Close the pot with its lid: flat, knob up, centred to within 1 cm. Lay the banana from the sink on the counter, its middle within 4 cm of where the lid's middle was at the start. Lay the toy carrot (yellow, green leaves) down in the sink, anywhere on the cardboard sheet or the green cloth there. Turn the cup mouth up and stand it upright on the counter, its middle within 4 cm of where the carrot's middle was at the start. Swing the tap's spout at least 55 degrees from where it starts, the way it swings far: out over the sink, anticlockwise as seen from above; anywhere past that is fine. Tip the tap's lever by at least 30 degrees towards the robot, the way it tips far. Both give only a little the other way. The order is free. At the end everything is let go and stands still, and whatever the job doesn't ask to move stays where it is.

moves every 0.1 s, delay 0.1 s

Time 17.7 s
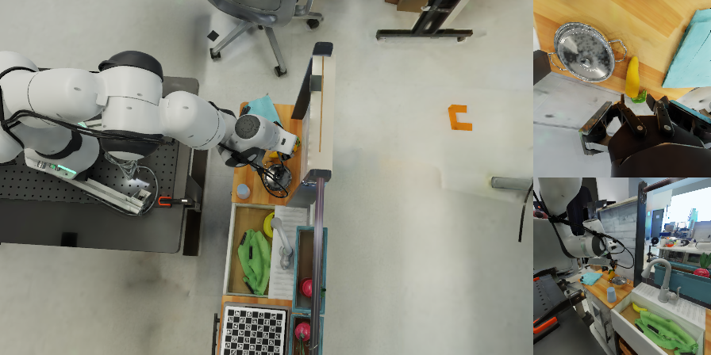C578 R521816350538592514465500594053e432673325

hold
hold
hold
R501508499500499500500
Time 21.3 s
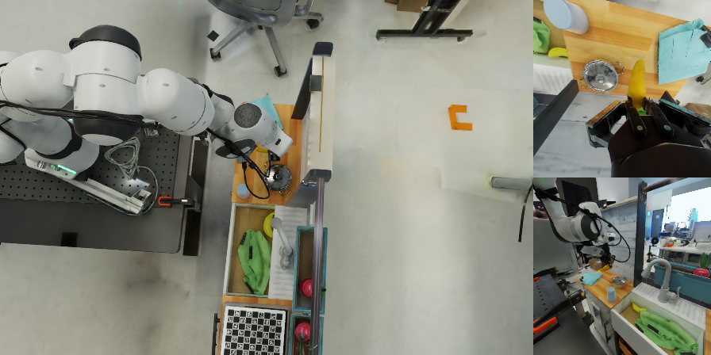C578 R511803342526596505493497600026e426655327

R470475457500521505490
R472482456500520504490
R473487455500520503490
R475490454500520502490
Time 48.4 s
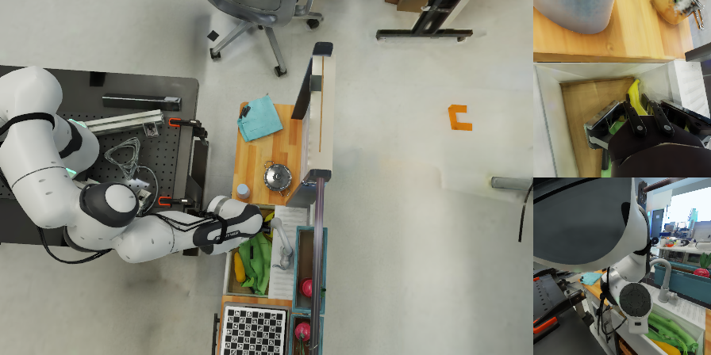C578 R502850284554579527584451476032e405711272

R504507495499502500468
R504507496499502500468
R505506495499501500472
R506506495498501500476
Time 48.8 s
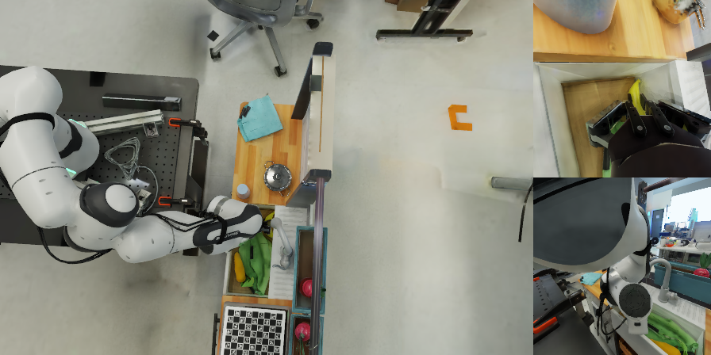C578 R502850285554579528584451475024e405711272

R506506495498501500476
R506506495498502500476
R506505495
R506505495
R506505495
R506505495
R505498496
R504490497
R502482498
R501475499
R494457496499501503490
R488440492500500505490
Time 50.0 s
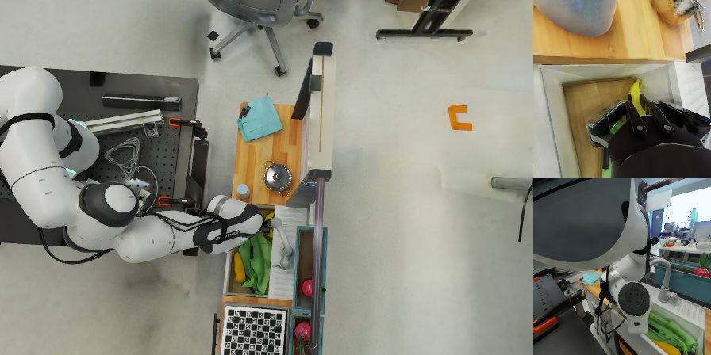C578 R502850285554580527584451476024e405711272

R480427489500499508490
R474420488501499510490
R467418500503502508490
R461418511505506505490
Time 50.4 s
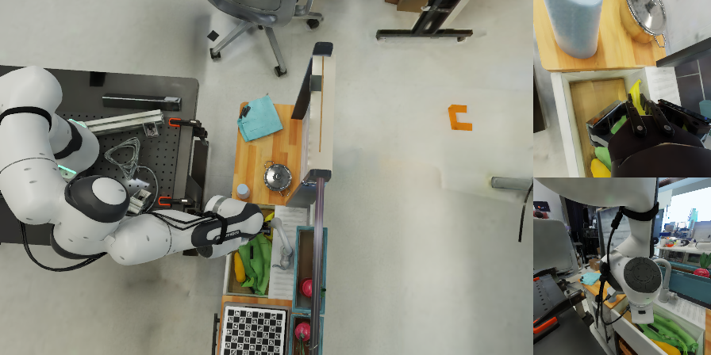C578 R501836282552581528585454477024e406695270

R465440515504506503490
R462443522505508502490
R461443528505509501490
R464449536503506502490
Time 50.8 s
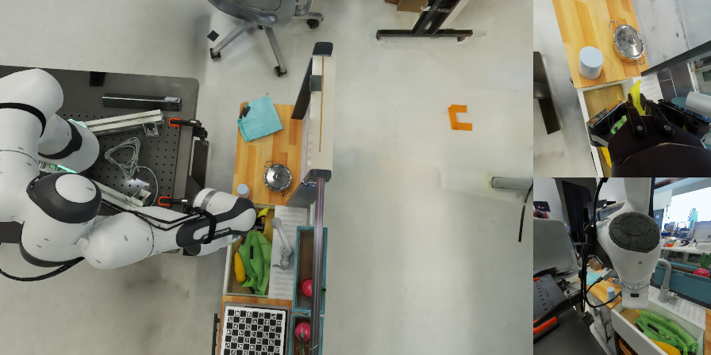C578 R495815286552580529585457468023e399677266

R467455540501501504490
R470465541500498506490
R476475530498498506490e498473507
R478479529496496508490e513461521
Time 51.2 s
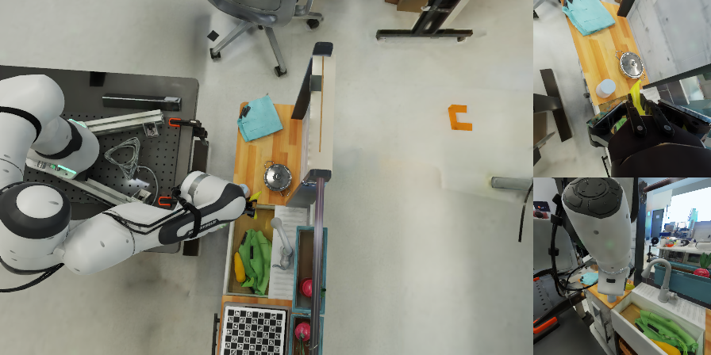C578 R489805297552579533584460463023e391673262

R479482531494494509490
R478483537494492511490
R481485529494493510490e533441553
R483485529494492511490
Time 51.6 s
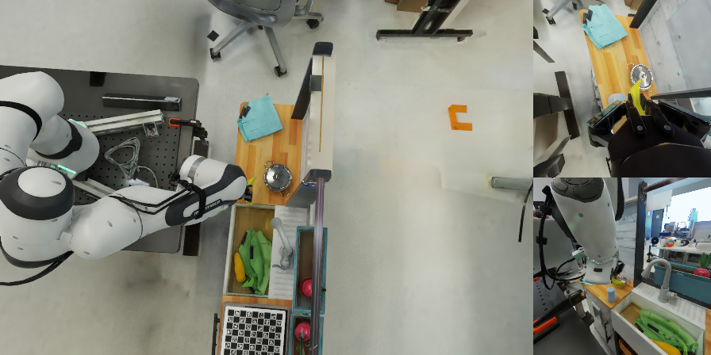C578 R484802310543583536589466470023e397665269

R484485529493492511490
R483485533493491512490
R485483526494493510490
R487486529494493509490
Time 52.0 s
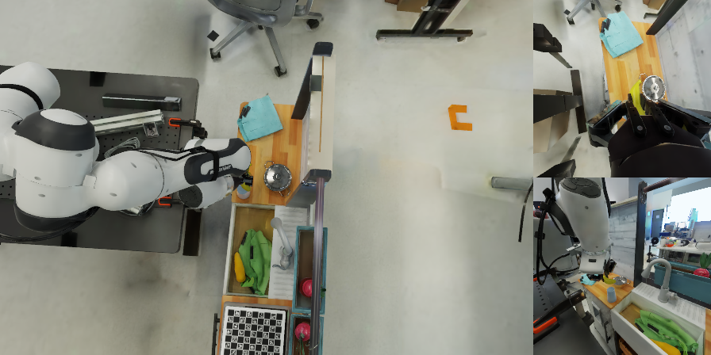C578 R481803322531588536595475480023e410653288

R486490531495492509490
R484496535496491510490
R485497526497493508490
R492502527497496506490
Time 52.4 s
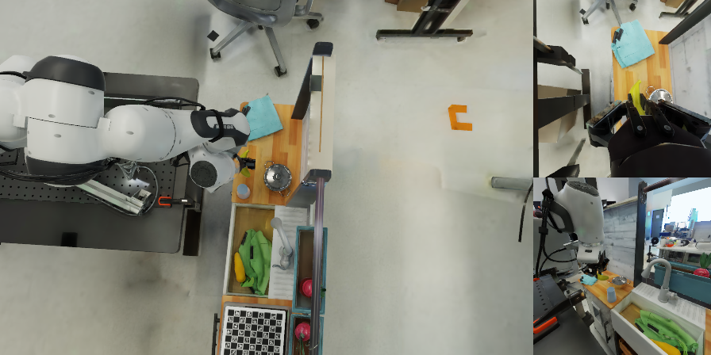C578 R480802333520591535598483490023e416646306

R498507528498498504490
R503513531498498503490
R505512523
R515521517500503497490
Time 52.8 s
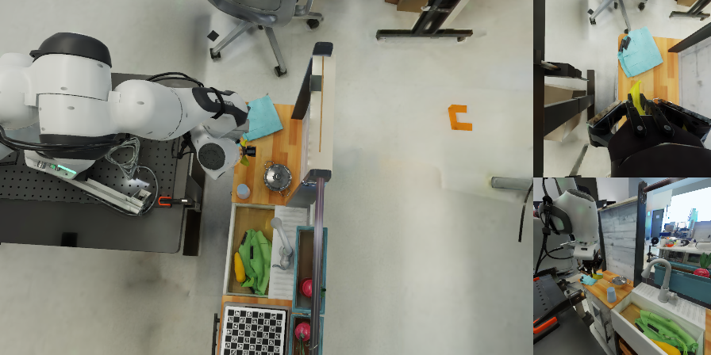C578 R479804343514593534599487494023e419646315

R524529510500507493490
R530535506501510491490
R527533504501509492490
R523533501501508493490
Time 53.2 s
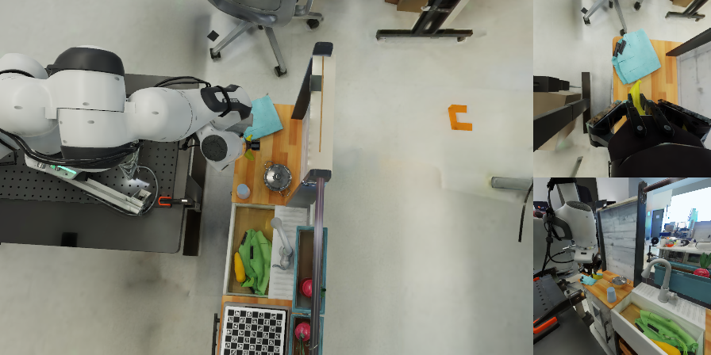C578 R484809349519592533598483491023e423655312

R519530500501507494490
R517525501500506495490
R515521500500505496490
R513515500499504496490
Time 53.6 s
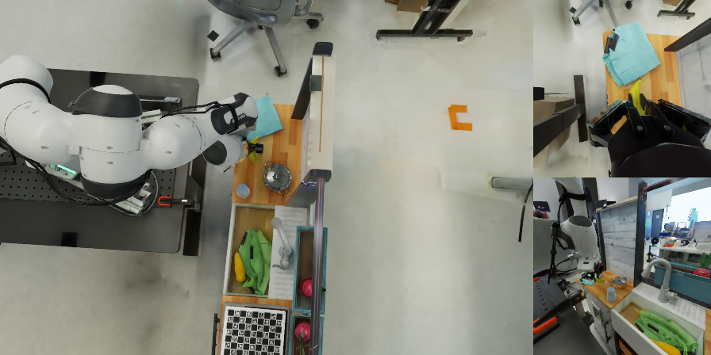C578 R487818349525591534597480485023e426668302

R511511499499503496490
R508509499498502497490
R506509497498501498490e500518491
R506509496
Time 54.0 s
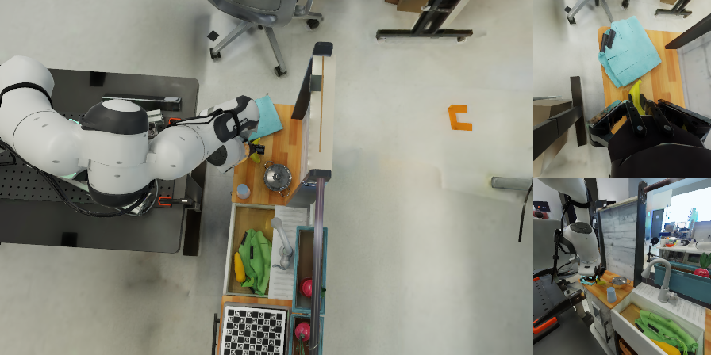C578 R489822350527590534596478483023e426676299

R506508496
R504506497
R503504497
R502501497
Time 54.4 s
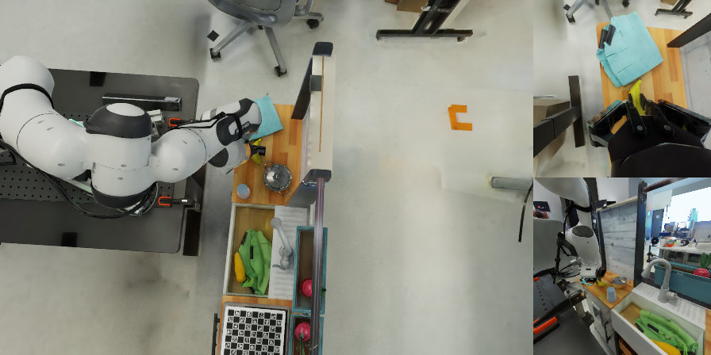C578 R490825350527590534596478484023e427678299

R502499497
R502499497
R502499497
R502499498
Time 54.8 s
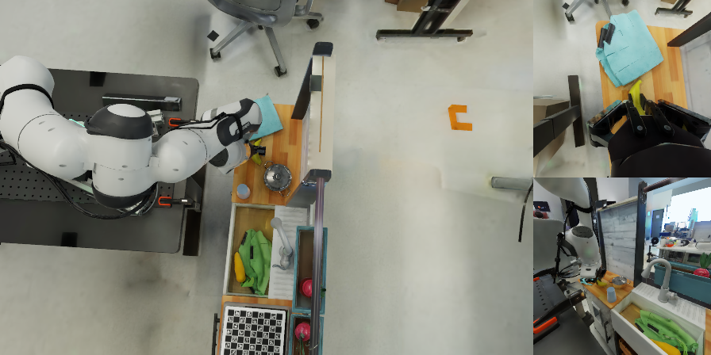C578 R490825350527590533596477483023e427679299

R501500498
R501500498
hold
hold
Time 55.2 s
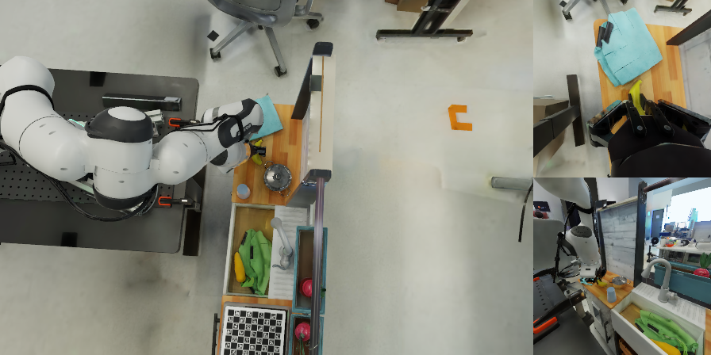C578 R490825349528590532596477483023e427680298

hold
hold
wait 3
R499500500500500500520e499502496
R499500500500500500520e499502496
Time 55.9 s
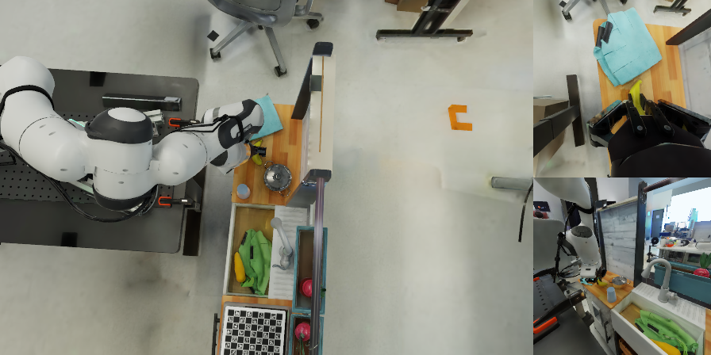C578 R491825349528590532596476482023e427681298

R500500500500500499520
R501500499501500499511
Re499501497
Re500500499
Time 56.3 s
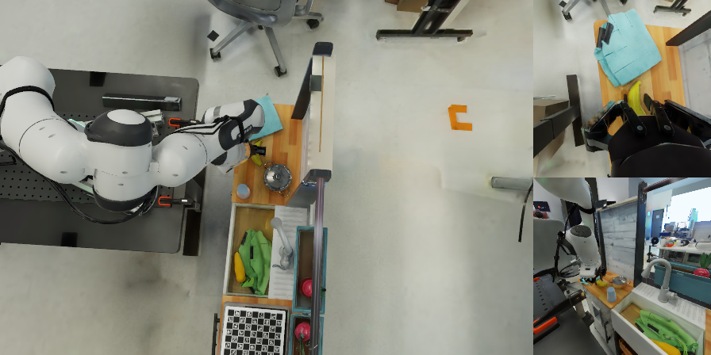C578 R490825349528590532596476482043e426681297

hold
R497501502
R496500502
R496500501
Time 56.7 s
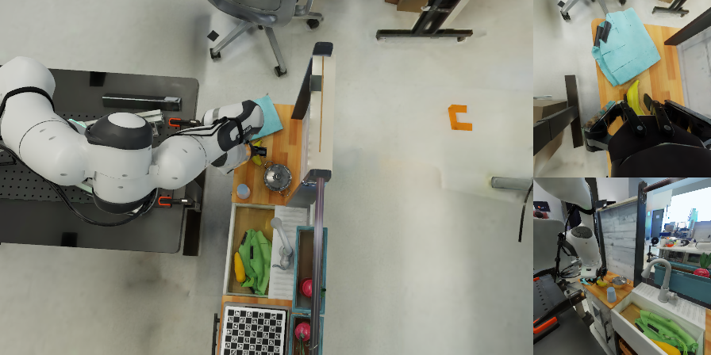C578 R491825349529590532595475482043e426682296

R497499500
R498498500
R496482496501499501500
R494466492503499501500
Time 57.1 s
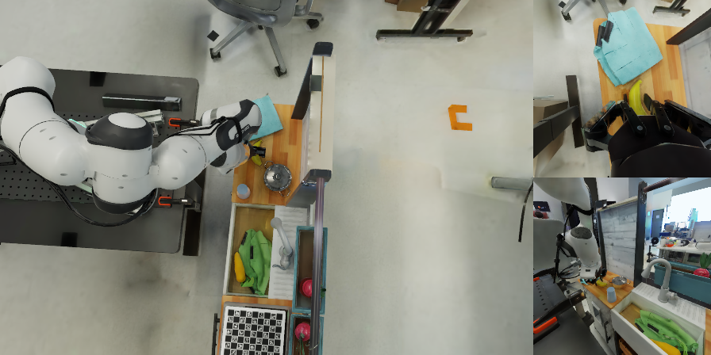C578 R490826349529590533595476482043e426681296

R488451478509499502514
R482442465515498502514
R478446454518499503521
R475453450519499503512
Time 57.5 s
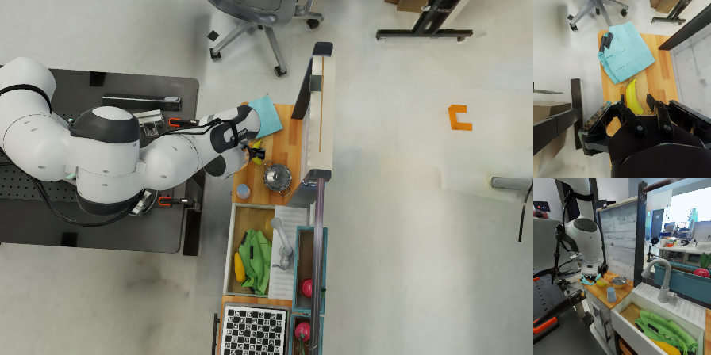C578 R489818346528588539596478482054e423672295

R475461453518499503509
R481473472513498502500
R484480475513498502500
R486484476514497502500
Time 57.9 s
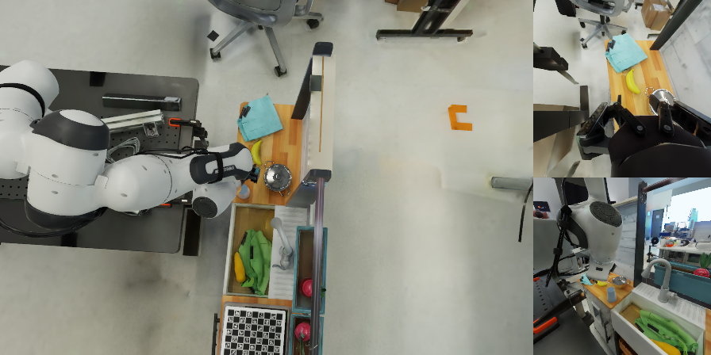C578 R482807329525579556596485478066e412657286

R487485469516497502500e485494487
R492487460517498501500
R498489454519498500500
R503492456518499499500
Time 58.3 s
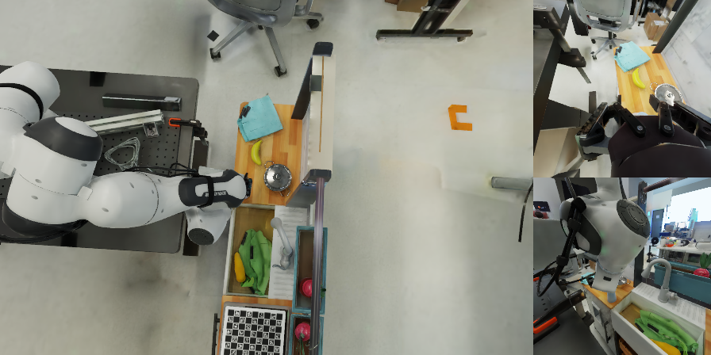C578 R476804322520572567598492479066e408655283

R509499458518499499500
R514507463518499499500
R517513468517499499500
R519515473515499498500
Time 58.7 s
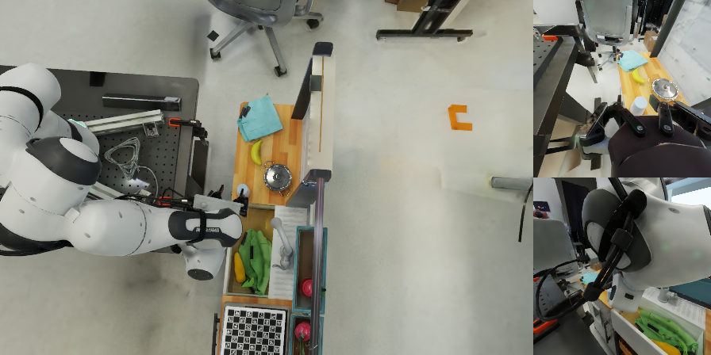C578 R472801307517558580598498480066e404660276

R519514482510500497500
R519516492508500497500
R518516499506500497500
R518515501505500497500
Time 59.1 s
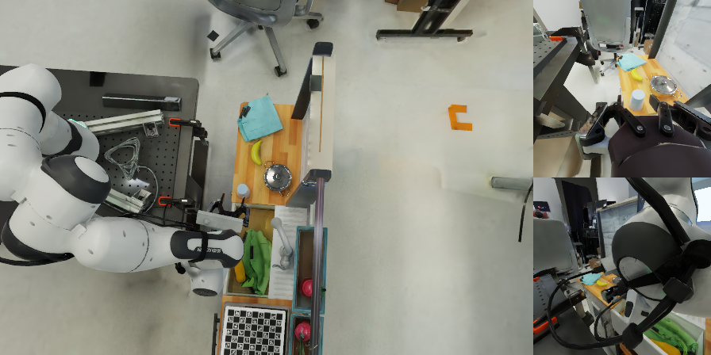C578 R473804302516551585598501480066e404669272

R517515501504500497500
R517513501504500497500
R517513501503500497500
R517513501503500496500
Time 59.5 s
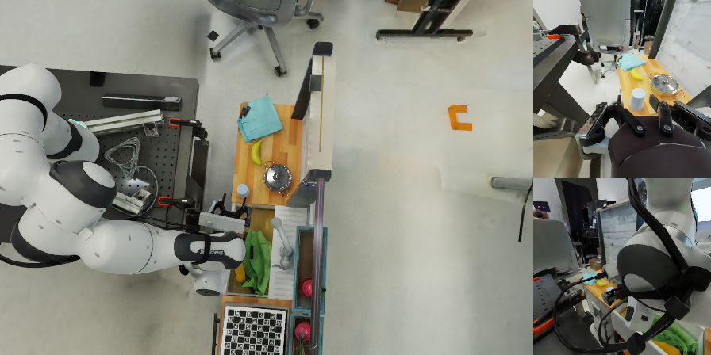C578 R474808303516548586598503481066e405674271

R516512501503500496500
R515509500503500496500
R514507499502500496500
R514504499502500496500
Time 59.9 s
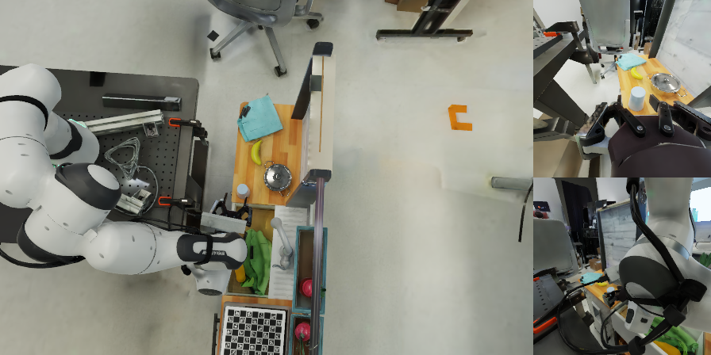C578 R475810303516547587598503481066e405677271

R513503499502500496500
R513502499502500496500
R513503499501500497500
R511503499501500497500
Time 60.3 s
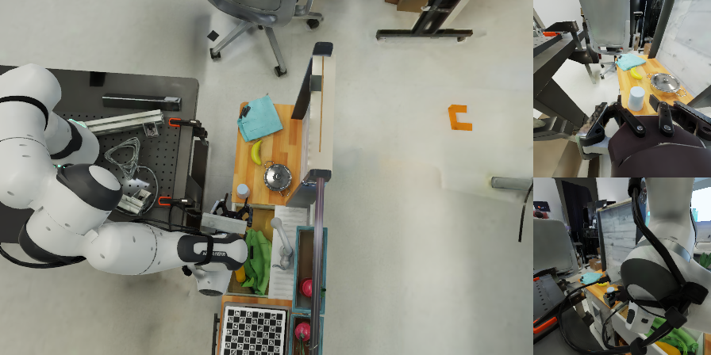C578 R476810303516546587598502481066e405678271

R509502500
R506501501
R503500500
hold
